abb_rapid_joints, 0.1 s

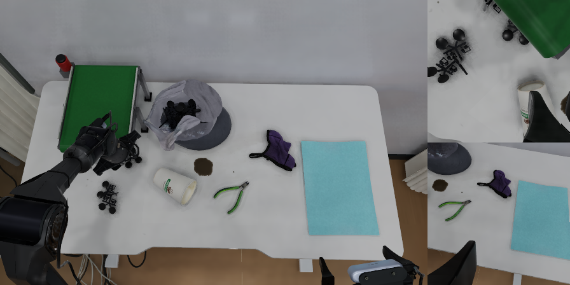R joints 2 -1 -25 4 70 -9, 90 -286 355, 75 9 -66, 16 -99 5, 125. L joints -7 107 -63 0 37 -54, 368 244 195, 17 -3 -99, 70 -70 14, 27. Camera 43 -4 1116, 37 0 -93, 0 -100 -1
T_ROB_R: MoveAbsJ [1.7,-1.0,-24.8,4.5,69.6,-8.7], vmax, fine, tool0;
T_ROB_R: g_MoveTo 124.8;
T_ROB_L: MoveAbsJ [-7.0,106.9,-62.9,-0.1,37.1,-54.4], vmax, fine, tool0;
T_ROB_L: g_MoveTo 27.0;

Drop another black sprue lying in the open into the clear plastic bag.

T_ROB_L: MoveAbsJ [-4.2,106.3,-56.8,-0.1,33.9,-64.5], vmax, fine, tool0;
T_ROB_L: g_MoveTo 27.7;
